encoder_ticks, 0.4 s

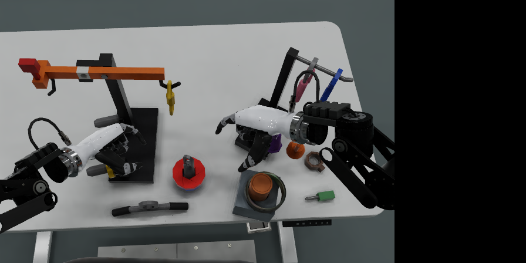R joints 40 -47 48 93 -86 43 1, 379 -138 178, -37 77 -52, 91 42 -3, 85, tips -69 95 191, -69 195 200, -73 119 151, -92 124 140, -112 128 130. L joints -74 36 18 -96 36 23 6, 400 54 142, -15 -90 -41, 99 -11 -11, 47, tips 49 107 185, 51 188 195, 53 127 144, 74 131 135, 95 135 126. Camera 82 -48 894, 44 -3 -90, -7 -100 0
2504,1508,2598,3109,1067,2539,2060,85,-69,95,191,-69,195,200,-73,119,151,-92,124,140,-112,128,130,1207,2456,2254,950,2460,2305,2119,47,49,107,185,51,188,195,53,127,144,74,131,135,95,135,126

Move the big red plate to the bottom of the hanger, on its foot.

2521,1686,2455,3025,916,2425,2041,91,-69,95,191,-70,194,200,-73,119,151,-92,124,140,-112,128,130,1207,2456,2254,950,2460,2305,2119,53,49,108,185,51,187,195,53,127,144,74,131,135,95,135,126
